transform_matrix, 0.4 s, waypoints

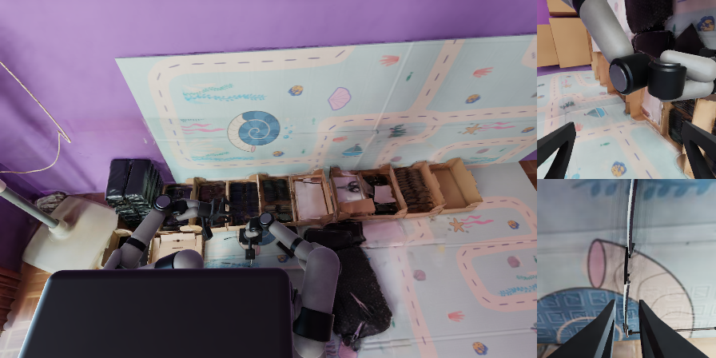R 346 38 41, -4 0 -100, 1 100 0, 19. L 351 94 340, -1 -89 -45, 0 45 -89, 89. Camera -112 -42 1355, 52 0 -85, -2 -100 -1
right matrix: -0.999 0.015 -0.038 0.346 0.015 1.000 0.003 0.038 0.038 0.003 -0.999 0.041; gripper: 0.019
left matrix: -1.000 0.004 -0.009 0.351 0.010 0.447 -0.895 0.094 0.000 -0.895 -0.447 0.340; gripper: 0.089

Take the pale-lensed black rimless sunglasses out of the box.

right matrix: -0.999 0.013 -0.038 0.346 0.013 1.000 0.006 0.038 0.038 0.005 -0.999 0.063; gripper: 0.037
left matrix: -1.000 0.003 -0.009 0.351 0.009 0.447 -0.895 0.094 0.001 -0.895 -0.447 0.340
